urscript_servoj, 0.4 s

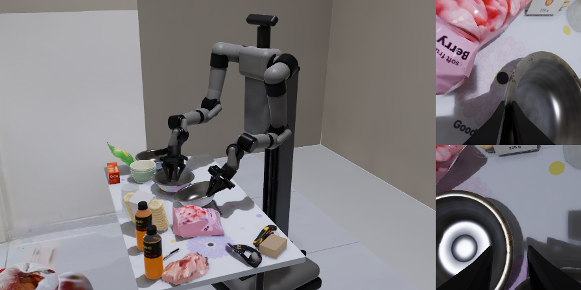R joints -7 -1 -25 -90 16 62 -7, 550 70 100, 36 52 -78, 50 -81 -31, 34. L joints 23 -1 19 -126 16 69 -10, 489 244 85, 65 -18 -73, 19 -90 39, 7. Torso joints 695. Base. Camera 1311 1481 828, -54 -77 -34, -82 57 0
servoj([-0.1256, -0.0249, -0.4333, -1.5725, 0.2728, 1.0887, -0.1286]) # right
rq_move(160) # right
servoj([0.3931, -0.0122, 0.3328, -2.2052, 0.2779, 1.2121, -0.1754]) # left
rq_move(235) # left
set_torso([0.695])
set_base([0.000, 0.000, 0.0000])

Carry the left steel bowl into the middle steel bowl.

servoj([-0.1332, -0.0290, -0.4486, -1.5520, 0.2653, 1.0887, -0.1422]) # right
rq_move(157) # right
servoj([0.4133, 0.0134, 0.3349, -2.1834, 0.2777, 1.1651, -0.2046]) # left
rq_move(251) # left
set_base([0.000, 0.000, 0.0001])
